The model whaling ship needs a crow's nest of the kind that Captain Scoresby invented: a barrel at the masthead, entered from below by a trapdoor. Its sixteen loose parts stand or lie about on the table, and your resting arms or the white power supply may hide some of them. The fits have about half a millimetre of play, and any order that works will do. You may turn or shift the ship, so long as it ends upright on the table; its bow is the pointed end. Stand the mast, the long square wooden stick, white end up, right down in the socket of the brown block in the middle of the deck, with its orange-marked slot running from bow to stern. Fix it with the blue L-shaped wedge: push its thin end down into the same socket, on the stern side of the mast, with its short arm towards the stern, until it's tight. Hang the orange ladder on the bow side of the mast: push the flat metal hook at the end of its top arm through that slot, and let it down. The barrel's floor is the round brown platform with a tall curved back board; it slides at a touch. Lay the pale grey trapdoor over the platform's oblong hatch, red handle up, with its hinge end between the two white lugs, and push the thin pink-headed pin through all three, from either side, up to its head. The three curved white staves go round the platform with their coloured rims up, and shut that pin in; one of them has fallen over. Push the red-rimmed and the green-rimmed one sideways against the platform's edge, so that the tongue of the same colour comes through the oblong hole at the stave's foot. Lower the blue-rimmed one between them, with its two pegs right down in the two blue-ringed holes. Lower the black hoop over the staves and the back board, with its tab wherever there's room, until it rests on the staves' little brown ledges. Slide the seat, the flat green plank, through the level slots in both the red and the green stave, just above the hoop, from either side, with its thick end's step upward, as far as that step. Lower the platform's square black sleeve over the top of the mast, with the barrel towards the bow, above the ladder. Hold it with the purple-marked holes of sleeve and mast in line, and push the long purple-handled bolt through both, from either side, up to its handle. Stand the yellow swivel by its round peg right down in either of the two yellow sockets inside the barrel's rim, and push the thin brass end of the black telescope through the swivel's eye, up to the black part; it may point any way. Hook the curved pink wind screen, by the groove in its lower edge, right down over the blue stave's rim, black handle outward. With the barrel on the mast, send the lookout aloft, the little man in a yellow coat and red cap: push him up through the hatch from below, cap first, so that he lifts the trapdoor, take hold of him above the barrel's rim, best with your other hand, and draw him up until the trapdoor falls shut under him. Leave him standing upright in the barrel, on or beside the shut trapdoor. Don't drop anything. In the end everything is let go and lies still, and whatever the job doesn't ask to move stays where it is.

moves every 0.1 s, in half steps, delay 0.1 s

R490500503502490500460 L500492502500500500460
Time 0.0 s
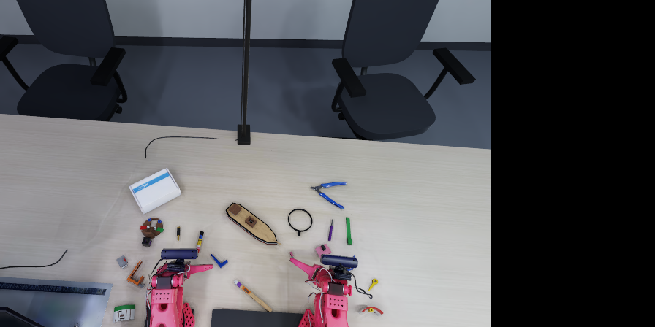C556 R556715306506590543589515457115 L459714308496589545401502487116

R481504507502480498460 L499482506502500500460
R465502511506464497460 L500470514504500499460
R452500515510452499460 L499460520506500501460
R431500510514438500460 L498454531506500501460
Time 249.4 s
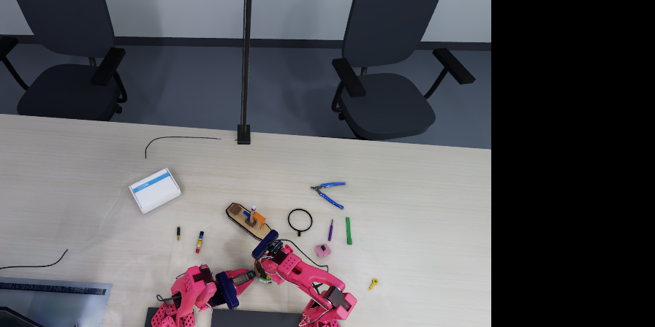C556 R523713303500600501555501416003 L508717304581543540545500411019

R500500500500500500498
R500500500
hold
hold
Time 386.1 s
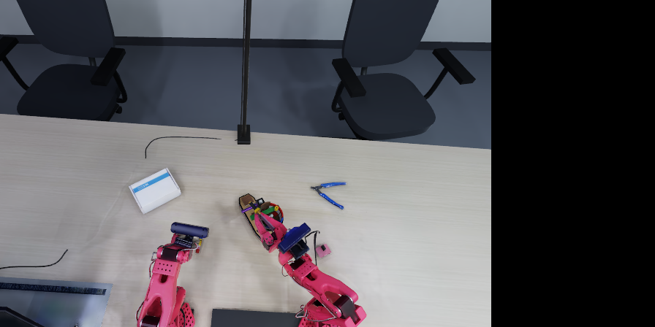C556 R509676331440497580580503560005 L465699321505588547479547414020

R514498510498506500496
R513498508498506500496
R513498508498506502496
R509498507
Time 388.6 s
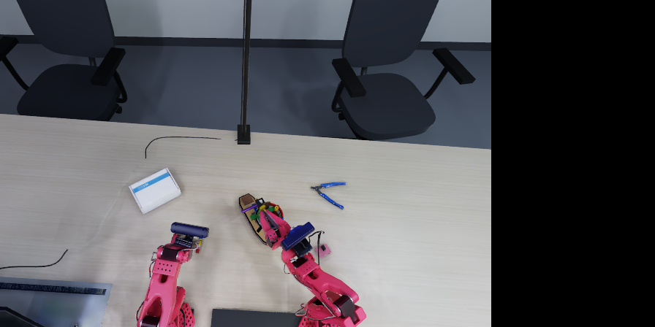C556 R512677333444498583583504556005 L465699321505588547479547414020

R495502497500498502496
R495506497
R495510497
R495512497
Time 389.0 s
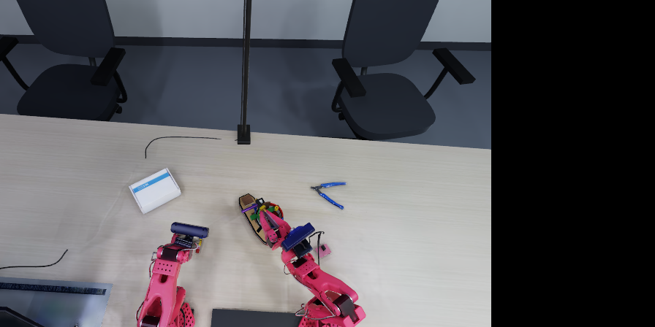C556 R512678333444497583583505556005 L465699321505588547479547414020

R495512497
R498512498
R498512498
R495512497498498498496
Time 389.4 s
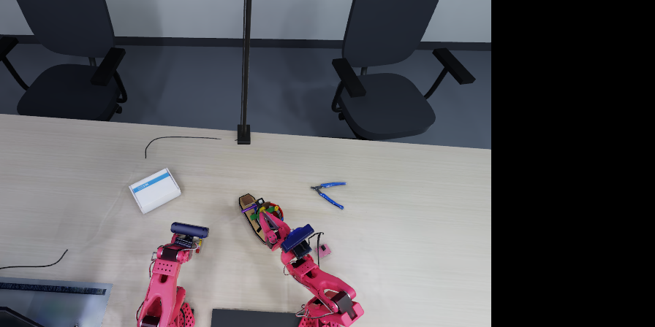C556 R512679333444495583583505556005 L465699321505588547479547414020

R497516496495498497496
R498518498493498495496
R495520497491498495496
R495510497495498497496
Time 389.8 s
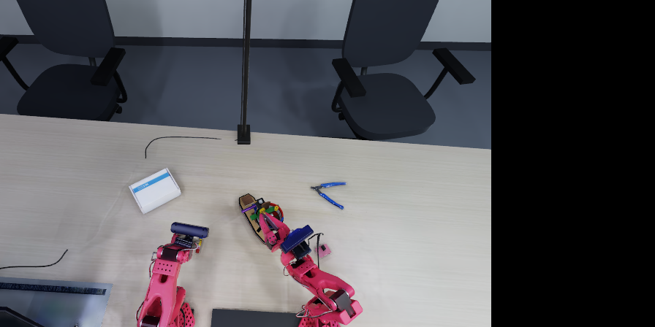C556 R512681333444497583583505556005 L465699321505588547479547414020

R498508498
R498506498
R498506498
R498506498
R495508497
R498506498
R498506498
R498506498
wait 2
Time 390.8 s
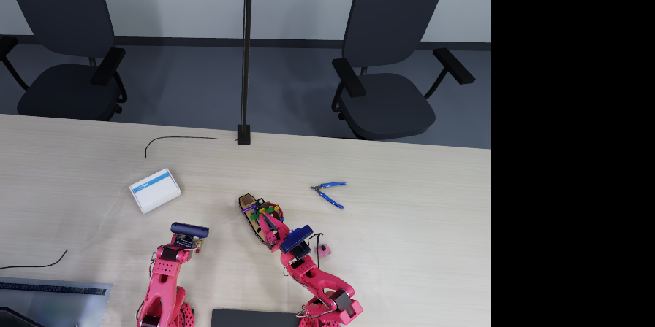C556 R511681333444498583582505556005 L465699321505588547479547414020

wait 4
R500500500500500500514 L503504504503510504500
R500500500500500500507 L507508507503522510500
L510514511505536518500
L510518513505544521500
R502488502505502503500 L512524514506558529500
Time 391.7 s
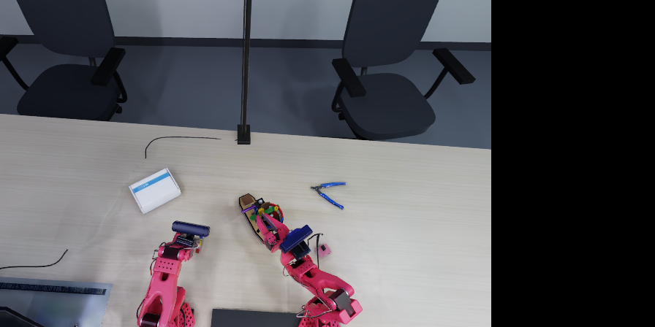C556 R511682333444500583582505556011 L466700323506587549457547423020

R507480505505502503500 L515528516509568535500
R510484499 L516532512510570537500
R511490494 L516530510512572539500
R516492483 L513530508512572541500
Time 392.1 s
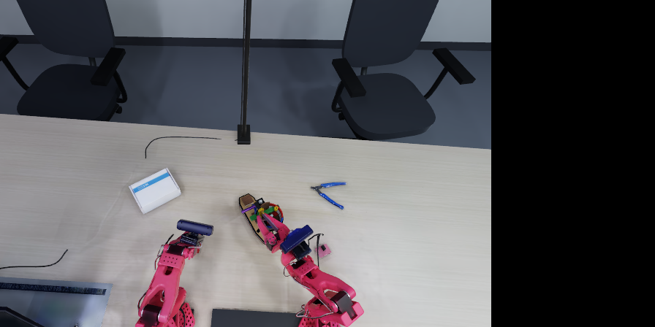C556 R512681332444500583582505556011 L469705327509584553414533461020

R520492475502502502500 L511530506510568541500
R521484477 L510526502509558533500
R519474481 L508522501508548527500
R521472481500502500500 L506516497505534519500
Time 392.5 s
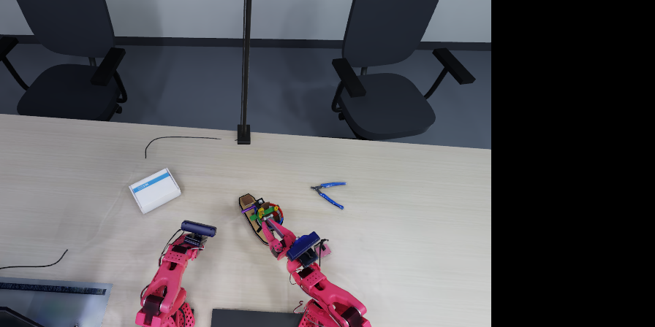C556 R515679327443501582582505557011 L471710329511582556401510504020

R523474478498504498500 L504512497504522514500
R530488485491508493500 L502508498503512508500
R535498491482512489500 L501504496
R542514496471516482500 L501504496
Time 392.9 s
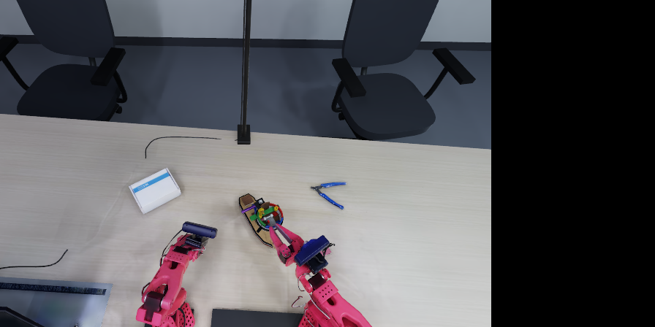C556 R521679323447516583585505553011 L471712329511582556401505512020

R548522499465522479500 L502502498
R554534494452524477500
R557538489446526476500
R556542486444526478500
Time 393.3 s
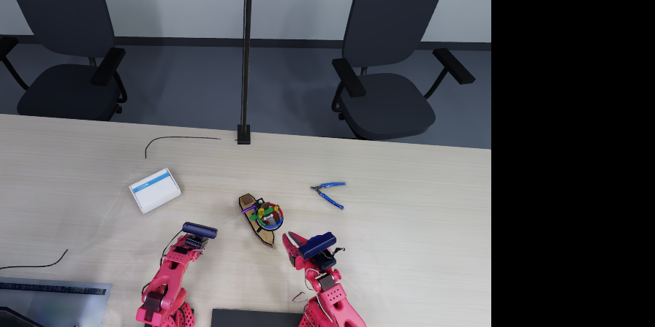C556 R532687321467554578593504537011 L471712328511582556401504513020

R556546480442526480500
R546538481451524485500
R536532486458520490500
R525522492471516492500
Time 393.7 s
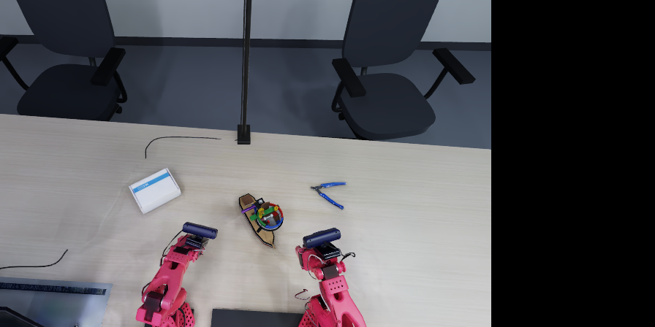C556 R542699316488586550598502520011 L472712328511582556401504514020

R518514497481510497500
R510504501494506499500
R505496503
R503494506
